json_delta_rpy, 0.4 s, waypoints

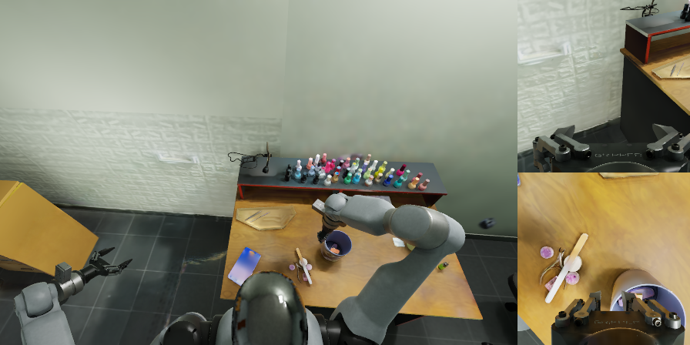R 399 -256 179, 1 2 -100, 72 -70 -1, 28. L 307 589 284, 73 -39 -57, -47 -88 0, 102. Camera -69 2 1272, 62 2 -78, 0 -100 -3

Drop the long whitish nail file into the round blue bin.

{"right": {"position": {"x": -9.7, "y": 73.8, "z": -99.1}, "rotation": {"roll": -1.1, "pitch": 0.4, "yaw": -27.9}, "grip": 0.26}}
